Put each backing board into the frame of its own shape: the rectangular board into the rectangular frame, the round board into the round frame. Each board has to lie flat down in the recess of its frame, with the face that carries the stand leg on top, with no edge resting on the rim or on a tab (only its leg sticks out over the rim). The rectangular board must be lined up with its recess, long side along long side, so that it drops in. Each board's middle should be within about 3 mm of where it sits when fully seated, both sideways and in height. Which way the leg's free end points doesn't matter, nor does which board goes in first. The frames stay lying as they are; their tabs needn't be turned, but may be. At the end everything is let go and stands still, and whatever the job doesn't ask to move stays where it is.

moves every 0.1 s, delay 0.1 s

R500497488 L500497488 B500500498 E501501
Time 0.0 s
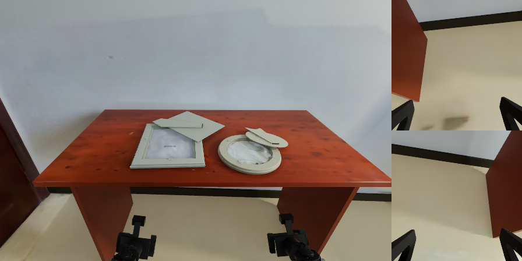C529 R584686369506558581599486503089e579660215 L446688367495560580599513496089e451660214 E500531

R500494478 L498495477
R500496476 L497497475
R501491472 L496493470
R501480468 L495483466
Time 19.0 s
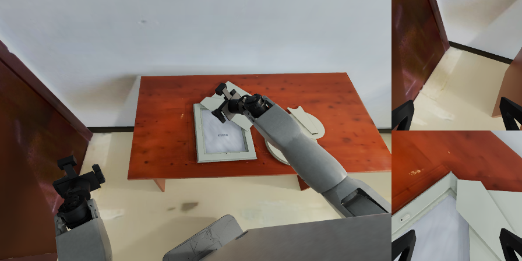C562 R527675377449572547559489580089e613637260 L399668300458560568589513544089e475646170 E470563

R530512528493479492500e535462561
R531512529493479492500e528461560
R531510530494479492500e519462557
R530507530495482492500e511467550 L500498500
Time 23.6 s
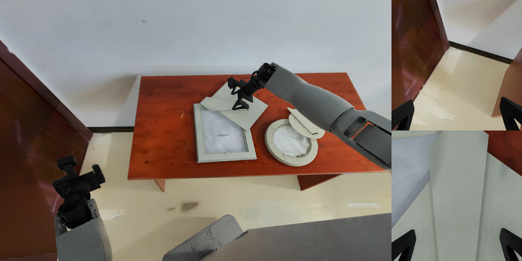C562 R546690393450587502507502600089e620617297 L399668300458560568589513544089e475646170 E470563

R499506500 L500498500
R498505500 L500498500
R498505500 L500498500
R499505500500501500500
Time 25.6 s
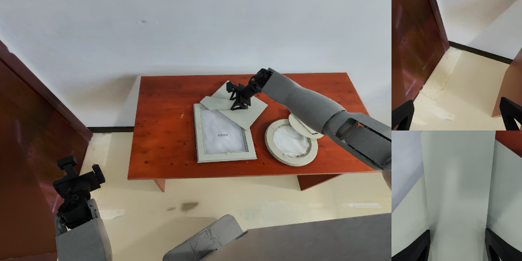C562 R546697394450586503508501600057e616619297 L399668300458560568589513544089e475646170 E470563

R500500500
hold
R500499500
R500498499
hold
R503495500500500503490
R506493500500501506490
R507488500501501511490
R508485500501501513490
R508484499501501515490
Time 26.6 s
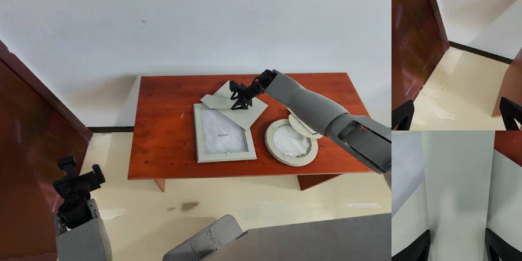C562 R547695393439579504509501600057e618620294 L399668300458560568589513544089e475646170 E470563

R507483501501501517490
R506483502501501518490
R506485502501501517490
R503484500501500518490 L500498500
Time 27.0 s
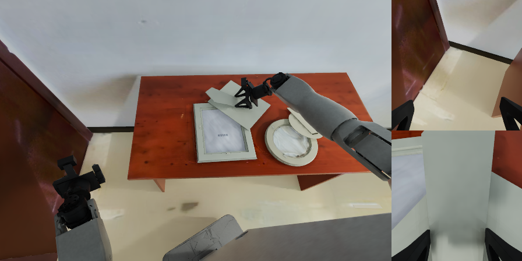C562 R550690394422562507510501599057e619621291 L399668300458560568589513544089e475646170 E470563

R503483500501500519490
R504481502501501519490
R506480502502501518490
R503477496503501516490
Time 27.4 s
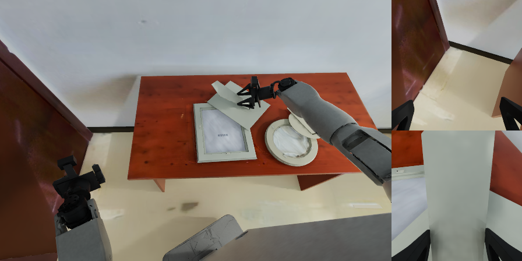C562 R552683394408538509510502599057e618624287 L399668300458560568589513544089e475646170 E470563

R499474490503501515490
R491476479502502511490
R484480472502504506490
R481481468501504504490
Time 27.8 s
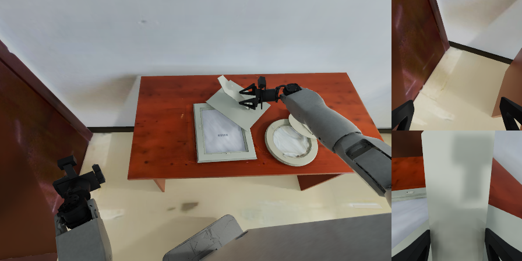C562 R550677388405527514514500599057e621627279 L399668300458560568589513544089e475646170 E470563

R481485470500508502490
R488488482500508501490
R486490481499510500490
R482488481499515500490
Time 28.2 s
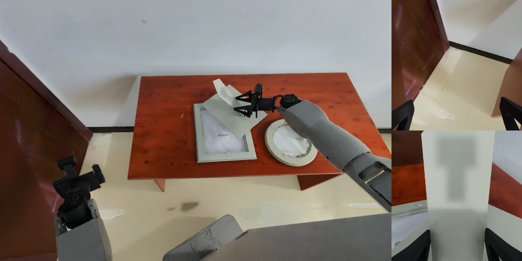C562 R544676379408528526527502596057e626630264 L399668300458560568589513544089e475646170 E470563

R477485475500517501490
R476495468498515500490 L500498500
R477498469498515500490
R485495481499509501490
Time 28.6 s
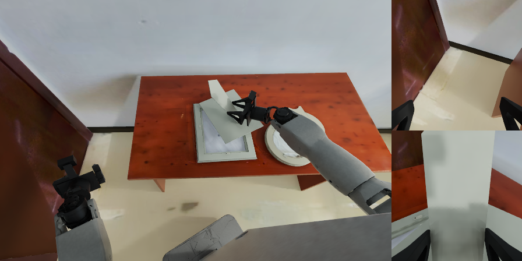C562 R536675369418531548551503586057e625633249 L399668300458560568589513544089e475646170 E470563

R488492487500507501490
R490490493501509500490
R489490492501509500490
R488494488499506501490
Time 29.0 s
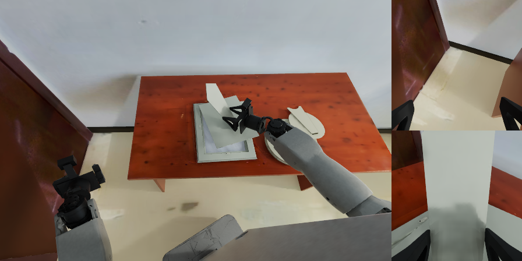C562 R533674366425531558562502579057e622636239 L399668300458560568589513544089e475646170 E470563

R492494492
R496494497501505500490
R499495500502508498490
R496493498502507499490
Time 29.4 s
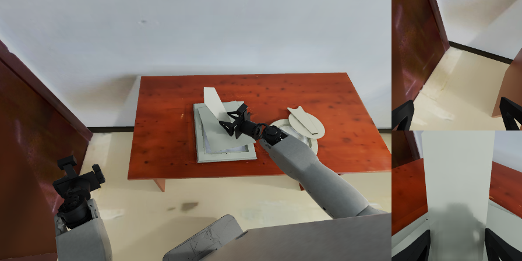C562 R531676363432534565569501572057e618638232 L399668300458560568589513544089e475646170 E470563

R494495495501506500490
R496497495500507499490
R496496496500508498490
R496493498501504500490 L499498501
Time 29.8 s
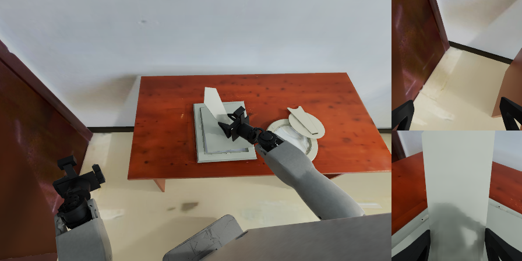C562 R531678360439537570576499565057e615639228 L399668300458560568589513544089e475646170 E470563

R496491501
R498491503 L500498500
R501491505 L500497500
R500491505 L500498501
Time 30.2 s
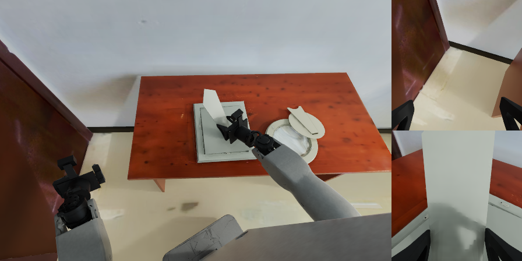C562 R529679359440536571576500565057e613639226 L399668301458560568589513544089e475646170 E470563

R500491504
R500491504 L500498500
R499493503 L499498500
R500494502 L500498500
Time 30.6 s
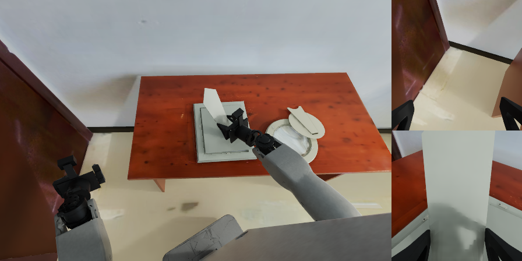C562 R530678360439536571576500565057e613639227 L399668301458560568589513544089e475646170 E470563

R499496500 L500498500
R500498500 L500498500
L500498500
L500498500
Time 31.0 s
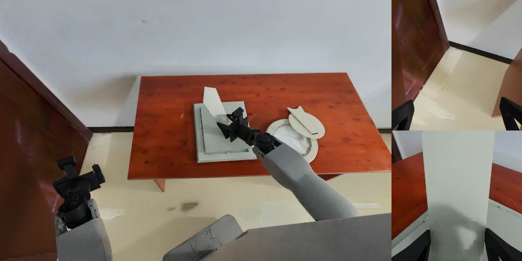C562 R530677360439535571576500565057e613639227 L399668301458560568589513544089e475646170 E470563

L500498500
hold
L500498500
L500498500
hold
R500498500 L500498500
R500498500
R500498500 L500498500
R500498500
L500498500
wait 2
R500502500501500500490
R500507501502501501490
R500510501503501502490
R499511500503500503490
R499511498504500504490
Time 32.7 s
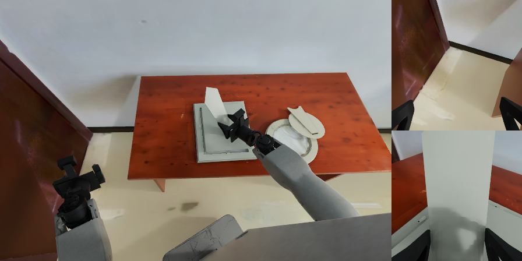C562 R531680361439530573577499564057e613639227 L399668300458560568589513544089e475646170 E470563

R498510497505501504490
R498506498504501502490 L500498500
R496502498503500502490
R495500501501499500490
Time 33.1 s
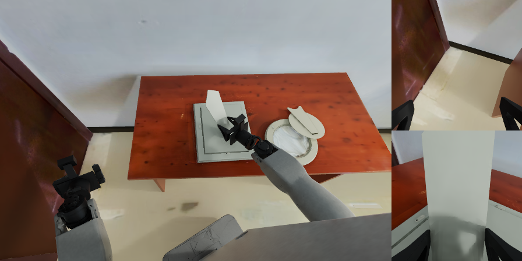C562 R531682361438523575577498564057e611640226 L399668301458560568589513544089e475646170 E470563

R495499503499499498490
R493500505495500495490
R491500506493500493490
R490501508490499491490
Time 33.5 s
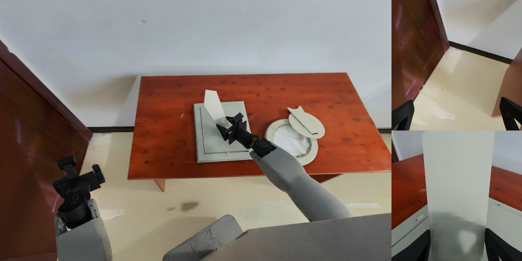C562 R529684362439531573577498564057e610641229 L399668300458560568589513544089e475646170 E470563

R491503509489499490490
R493505510488500488490
R493506509488500488490
R494507507488500489490
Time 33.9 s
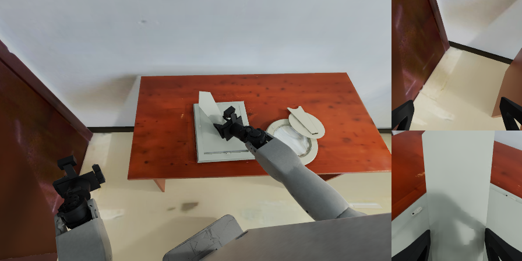C562 R527689365446554565576498565057e609641236 L399668300458560568589513544089e475646170 E470563

R495507505489500490490
R497504503494500494490 L499498500
R498504500495500495490
R501507497494501495490 L500498500
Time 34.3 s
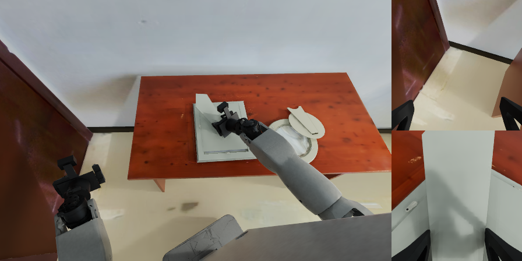C562 R526691366452565558576498565057e607642242 L399668300458560568589513544089e475646170 E470563

R500505497495500495490 L500498500
R500503497497500497490 L500498500
R501504494497500498490
R502503495498500498490
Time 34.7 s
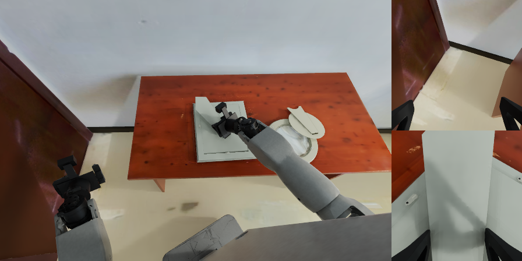C562 R526693365455570555576499565057e606642243 L399668300458560568589513544089e475646170 E470563

R501503494498500498490
R501503493497500499490
R500502494
R500501496
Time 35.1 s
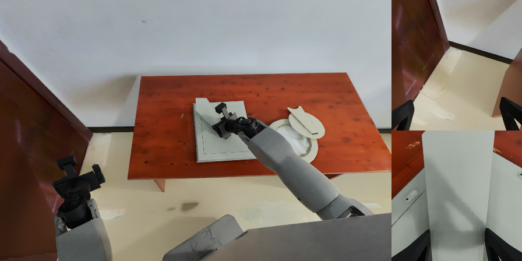C562 R526693364455572554576499565057e607642243 L399668300458560568589513544089e475646170 E470563

R500501496
R500501496
R500500497
hold
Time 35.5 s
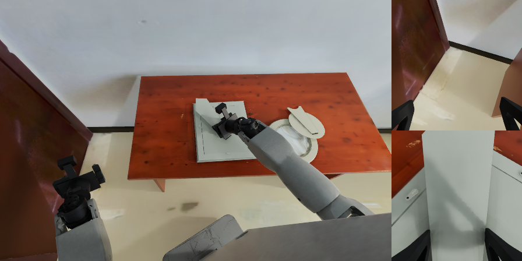C562 R526693364456572553576499565057e607642243 L399668300458560568589513544089e475646170 E470563

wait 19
R499499501
R498499503
R497498504
R497498504
R498498504
R499497503
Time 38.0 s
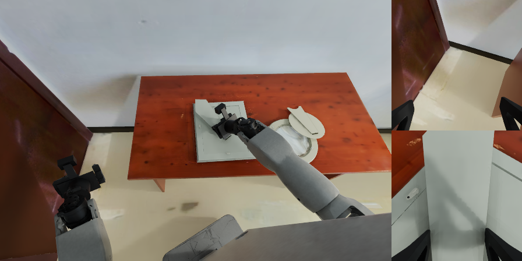C562 R526694364456572553576499565057e606642243 L399668300458560568589513544089e475646170 E470563

R500497503
R500497503
R500497502
R500497503
R500497502
R500497502 L500498500
R500497501
R500497501
R500497500
R499497500 L499498500
R500499500
hold
R500498500 L500498500
R500498500 L500498501
R500498500 L500498501
L500498501
L500498500
L500498500
L500498500
L500498500
L500498500
L500498500
L500498500
R500498500500500500529
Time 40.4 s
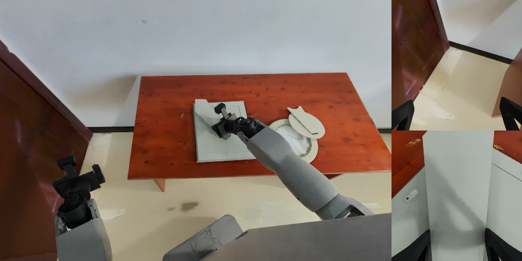C562 R526694364456573553576499565057e606642243 L399668300458560568589513544089e475646170 E470563

R499498500500500500529
R500498500500500500526
R500498500500500500507 L500498500
L500498500
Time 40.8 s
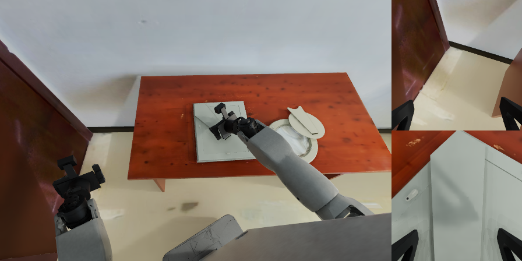C562 R525694364456573553576499565085e606642243 L399668300458560568589513544089e475646170 E470563

hold
hold
hold
hold
hold
hold
L500498500
hold
hold
hold
hold
hold
hold
hold
hold
R500498500
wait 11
R501491499500500500505
R502484498500500500505
R504469494
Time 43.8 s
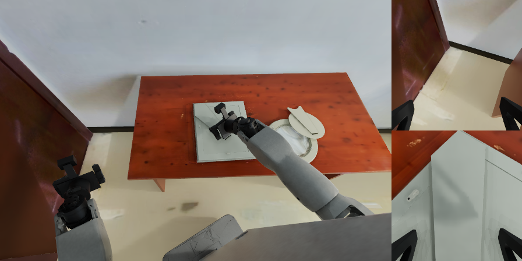C562 R525691364455572553576499565089e607642243 L399668300458560568589513544089e475646170 E470563

R509460490
R522470494498502500500
R533486500497503500500
R538496503495503499500e525488501
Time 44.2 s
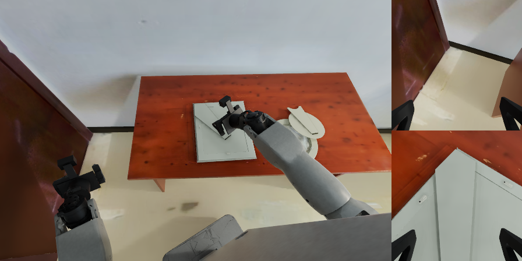C562 R532680363457573553578500563089e612640241 L399668300458560568589513544089e475646170 E470563

R537497501495503499500e527487503
R538494503496503498500
R538495504496504498500
R536498502495503499500
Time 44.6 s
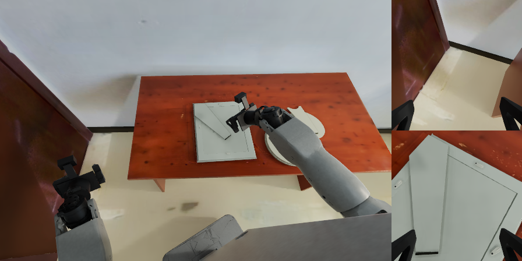C562 R548679365461577550581503558089e620637241 L399668300458560568589513544089e475646170 E470563

R535498501495503500500e524486502
R537498501495503499500e527484504
R540498503495503498500
R540499504495504499500
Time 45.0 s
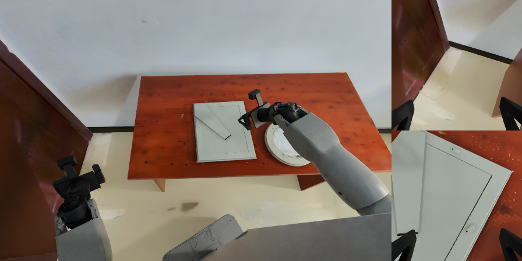C562 R561677366463580547583507555089e627633242 L399668300458560568589513544089e475646170 E470563

R536501502495504500500
R536503501495503499500e527480505
R537503501494503499500e531476508
R541500504495503498500
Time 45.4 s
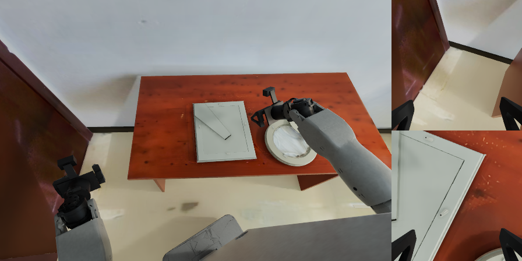C562 R574678366463583542586512550089e635628243 L399668300458560568589513544089e475646170 E470563

R542500506496504498500
R538503503495504499500e524478507
R535506500494503499500e527474509
R539504502495503498500
